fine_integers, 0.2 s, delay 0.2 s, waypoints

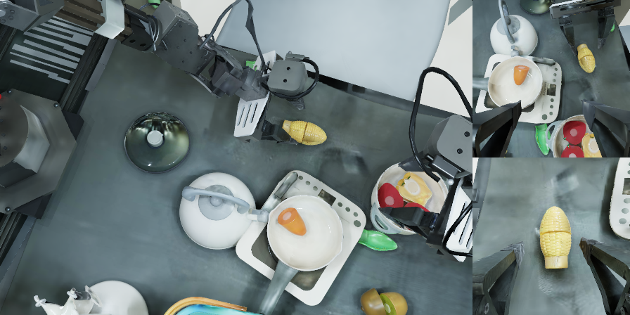R -191 -26 40, -3 76 -65, 100 3 -1, 60. L -70 121 199, -12 -63 -76, -98 20 -1, 62. Camera 143 -33 783, -31 -9 -95, -30 95 1
-19064,-2619,3950,-16814,-17153,-7683,5955,-7023,12084,19943,16015,-19717,5956,6196

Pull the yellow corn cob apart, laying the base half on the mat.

-18899,-2317,2447,-16928,-17314,-7801,1892,-7971,10743,20159,15943,-19600,6010,6116
